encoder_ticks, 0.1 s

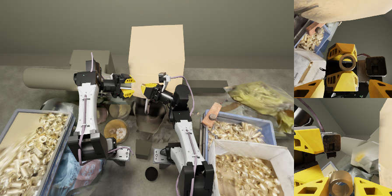R joints 7 52 34 16 -57 33, 256 3 853, 43 90 -1, 73 -36 -57, 23. L joints 12 73 76 -79 70 -47, 246 62 867, 28 -90 -33, 60 -11 80, 44. Camera -144 -15 1463, 49 1 -87, 6 -100 3
2126,2644,2434,2235,1398,2426,23,2182,2883,2910,1150,2845,1512,44

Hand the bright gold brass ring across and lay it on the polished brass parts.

2131,2658,2436,2243,1385,2435,12,2182,2883,2910,1150,2845,1515,43
